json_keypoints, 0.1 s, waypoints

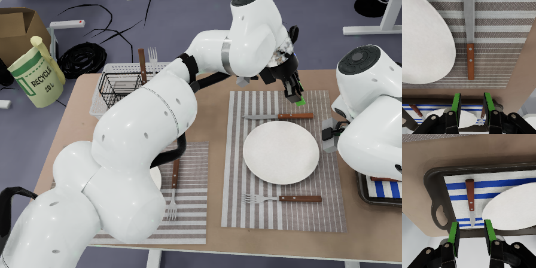R 451 -315 112, -1 -41 -91, 100 -3 0, 41. L 655 -130 99, 0 -41 -91, 100 1 0, 40. Camera -3 -2 867, 56 14 -82, 8 -99 -12
{"right": {"points": [451.5, -266.8, 221.9, 420.1, -314.7, 112.2, 480.9, -316.3, 112.3]}, "left": {"points": [654.7, -80.2, 208.9, 685.2, -129.2, 99.4, 624.8, -130.0, 99.6]}}

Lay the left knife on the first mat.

{"right": {"points": [452.3, -267.8, 221.4, 420.4, -315.4, 111.8, 480.7, -316.9, 111.5]}, "left": {"points": [654.0, -78.6, 214.6, 683.7, -127.3, 104.9, 624.0, -127.4, 105.0]}}
